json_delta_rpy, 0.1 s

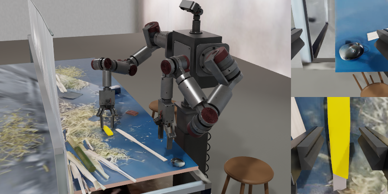R 458 -32 33, 11 30 -95, 99 -1 11, 45. L 320 461 139, 0 -3 -100, 0 -100 3, 82. Camera 851 1678 841, -32 -88 -34, -94 34 0

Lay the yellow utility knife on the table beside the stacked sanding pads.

{"right": {"position": {"x": 0.2, "y": -0.1, "z": -1.0}, "grip": 0.56}}
